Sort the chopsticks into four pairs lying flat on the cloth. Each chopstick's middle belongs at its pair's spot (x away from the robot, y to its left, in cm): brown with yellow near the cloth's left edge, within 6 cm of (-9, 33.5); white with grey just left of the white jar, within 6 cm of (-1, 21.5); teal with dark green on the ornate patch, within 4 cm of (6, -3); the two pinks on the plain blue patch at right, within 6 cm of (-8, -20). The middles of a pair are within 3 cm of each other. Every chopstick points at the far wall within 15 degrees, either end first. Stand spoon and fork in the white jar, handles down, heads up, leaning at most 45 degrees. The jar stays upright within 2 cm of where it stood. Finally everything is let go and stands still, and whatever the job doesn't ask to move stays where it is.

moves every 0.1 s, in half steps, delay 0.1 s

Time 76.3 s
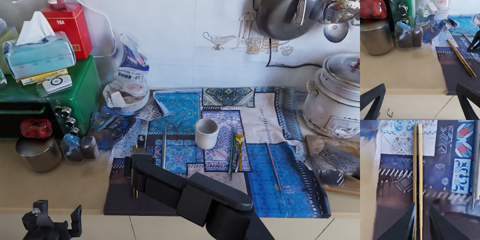C546 R467709389480587545598518509019e540658330 L419691344502536593600498499100e412701227

R626500514499508496500
R654500519501510493500
R647496515501508493500
R633492509501504493500
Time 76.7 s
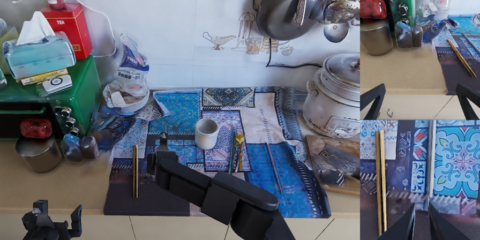C546 R490709392486588545599514503019e556658330 L419691344502536593600498499100e412701227

R633490509501504493500
R640488514503506494500
R644486518503508494500
R643484516501508493500
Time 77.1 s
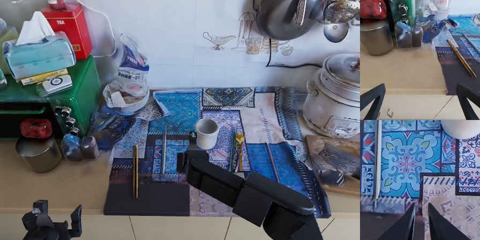C546 R516710393493589545600508499019e576656327 L419691344502536593600498499100e412701227

R641484515501508493500
R641484518503508494500
R643488516503510494500
R633494515501510496500
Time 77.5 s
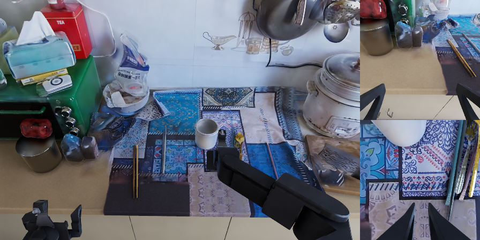C546 R542710396500589545600503496019e591652321 L419691344502536593600498499100e412701227

R620500514501510496500
R583514510500508497500
R548528506500506500500
R518528502
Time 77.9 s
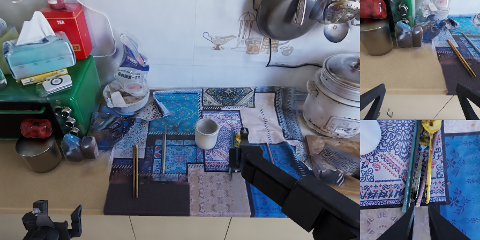C546 R560710399504588547600499492019e600650316 L419691344502536593600498499100e412701227

R509530494
R503522492
R503512494
R501508496
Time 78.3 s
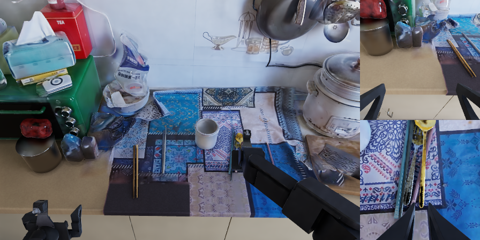C546 R563713399505588547600499491019e600651316 L419691344502536593600498499100e412701227

R501508496
R501508496
R501508496
R501508496
R501506496
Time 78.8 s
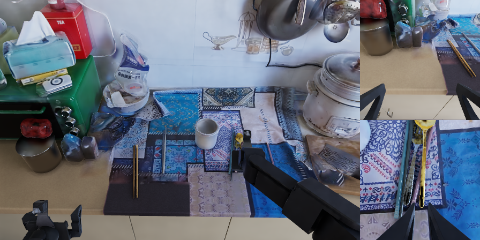C546 R562714399505589546600500491019e600651316 L419691344502536593600498499100e412701227

hold
hold
hold
R501504499500502500500
R504510496500504500500
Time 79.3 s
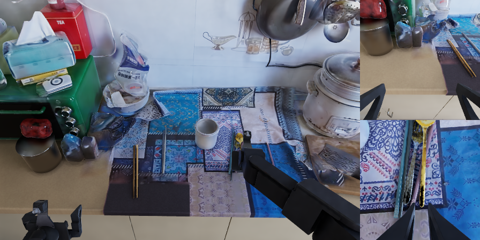C546 R562714398504589546600500491019e600652315 L419691344502536593600498499100e412701227

R504514493499506499500
R503516494
R500514500
R496514501
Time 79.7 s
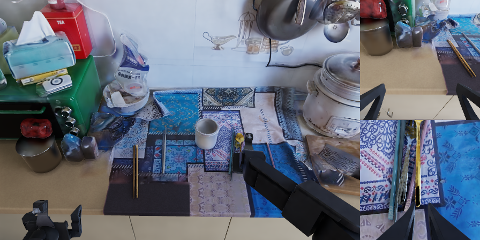C546 R564716397507589546599499487019e600653315 L419691344502536593600498499100e412701227

R492510500
R489504500
R487500501
R487500501
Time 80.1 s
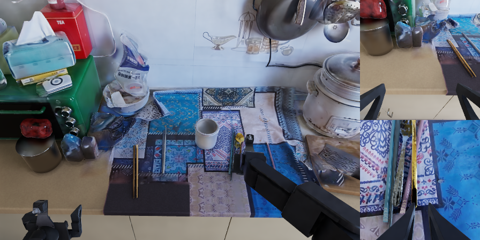C546 R565718397507589545599499486019e600653315 L419691344502536593600498499100e412701227

R487500501
R487500501
R490502501
R496504501
R499506501
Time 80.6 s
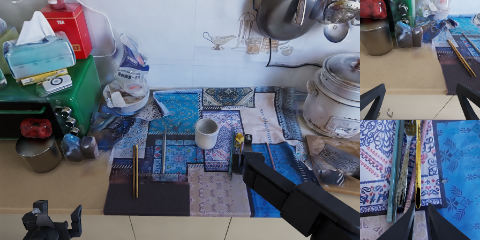C546 R564718397506589546599499487019e599654315 L419691344502536593600498499100e412701227

R501508499
R501512499
R500512500
R500512500
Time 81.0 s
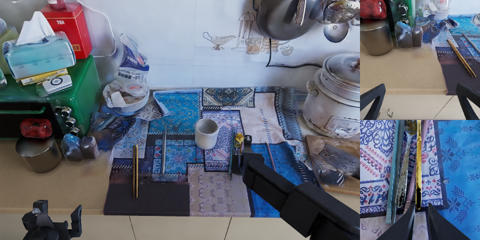C546 R564719398506589546599499487019e599654315 L419691344502536593600498499100e412701227

R499512499
R500512500
R500500500
R500500500500500500500
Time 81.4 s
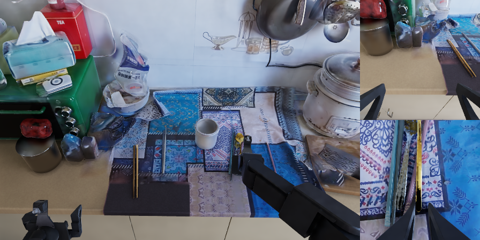C546 R564720398506588546599500487019e599655315 L419691344502536593600498499100e412701227

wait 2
R499504499
R499506499
R500506500500500500481
R499506499500500500481
R501506499499500499493
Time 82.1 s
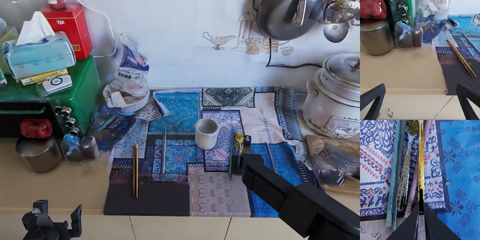C546 R563720398506588547599500488006e598655315 L419691344502536593600498499100e412701227

R503506497499500499495
R503504497500500500495
R501504499500500500495
R503506497
R503504497
R503504497
R503504497
R503504497
R501502499
R503502500
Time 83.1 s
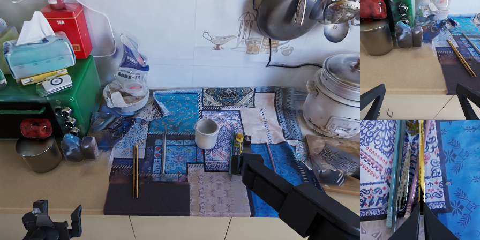C546 R563720398506588547599500488005e598655315 L419691344502536593600498499100e412701227

hold
R504490504
R504478510
R507452521
R510428533
R525424511504496499495
